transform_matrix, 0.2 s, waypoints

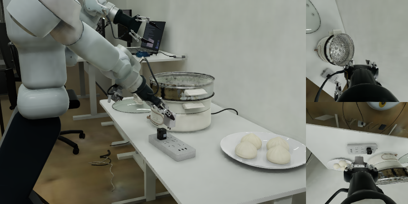R 396 -272 145, 69 13 -72, -12 99 6, 48. L 465 34 404, 80 -40 -44, 40 -19 90, 66. Camera -47 -1260 501, 35 90 -27, 93 -36 0
right matrix: -0.717 -0.121 0.686 0.396 -0.043 0.991 0.130 -0.272 -0.696 0.064 -0.716 0.145; gripper: 0.048
left matrix: 0.447 0.400 0.800 0.465 0.894 -0.192 -0.404 0.034 -0.009 0.896 -0.444 0.404; gripper: 0.066

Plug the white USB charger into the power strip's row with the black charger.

right matrix: -0.712 -0.129 0.690 0.401 -0.070 0.991 0.114 -0.272 -0.699 0.032 -0.714 0.126; gripper: 0.003
left matrix: 0.447 0.401 0.799 0.465 0.894 -0.192 -0.404 0.034 -0.009 0.896 -0.445 0.404
